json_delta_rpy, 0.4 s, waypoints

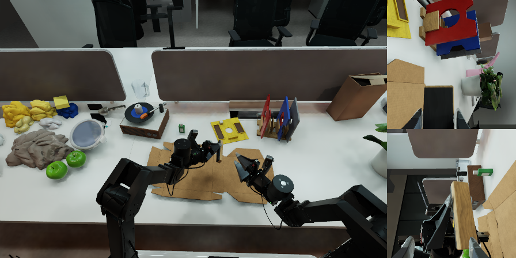R 349 -72 167, 81 59 -1, -1 0 -100, 47. L 424 -2 145, 55 -81 -20, -10 -30 95, 25. Camera -66 76 819, 66 3 -75, 2 -100 -2

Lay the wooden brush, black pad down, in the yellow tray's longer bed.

{"right": {"position": {"x": 0.3, "y": -0.4, "z": 0.0}, "grip": 0.54}, "left": {"position": {"x": 1.4, "y": -17.5, "z": 16.4}, "rotation": {"roll": -11.2, "pitch": 3.6, "yaw": 3.3}, "grip": 0.00}}
